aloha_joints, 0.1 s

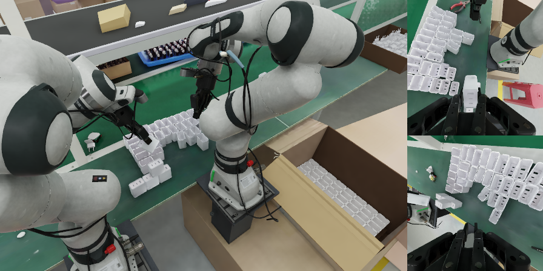R joints 5 -42 -32 -169 2 112 -37, 218 -263 190, -19 45 -87, 28 -83 -49, 18. L joints -25 -32 -16 -164 -45 127 70, 201 -29 206, -23 -38 -90, -95 -12 29, 32. Camera -465 197 901, 57 -41 -71, -58 -81 0
[-0.444, -0.561, -0.286, -2.865, -0.792, 2.221, 1.223, 0.36, 0.082, -0.726, -0.555, -2.952, 0.029, 1.963, -0.644, 0.20]

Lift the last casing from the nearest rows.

[-0.420, -0.641, -0.380, -2.894, -0.645, 2.190, 1.089, 0.00, 0.056, -0.597, -0.471, -2.991, -0.050, 2.119, -0.487, 0.20]
